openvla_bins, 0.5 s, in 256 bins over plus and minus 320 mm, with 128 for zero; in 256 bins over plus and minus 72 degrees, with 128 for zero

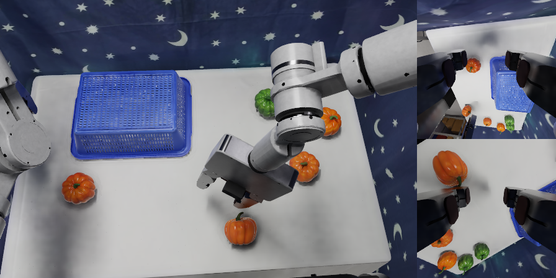R 32 128 931, -21 31 92, -87 -50 -3, 93. L -446 -24 908, 6 51 86, 7 -86 51, 101. Camera 1018, 0 -40 -92

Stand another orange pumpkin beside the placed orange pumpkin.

132 134 121 102 157 180 255 128 128 128 128 128 128 252
